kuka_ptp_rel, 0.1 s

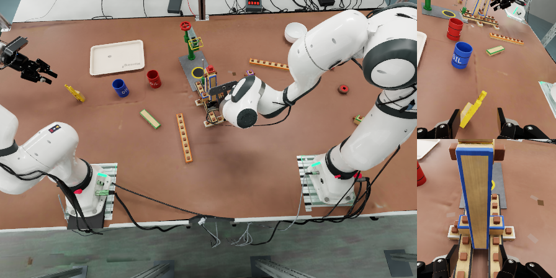R joints 33 15 29 -136 -101 144 132, 323 -51 113, 67 22 -71, 31 -95 0, 58. L joints 49 35 -13 -96 -22 83 123, 453 700 161, -27 -78 -56, -92 5 38, 53. Camera -257 11 1030, 39 -1 -92, -5 -100 -1

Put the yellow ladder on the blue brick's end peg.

R: GRIP(57.4)
L: PTP_REL {A1 -0.01, A2 -1.03, A3 0.49, A4 -1.51, A5 -0.95, A6 0.98, A7 -3.12}
L: GRIP(53.3)
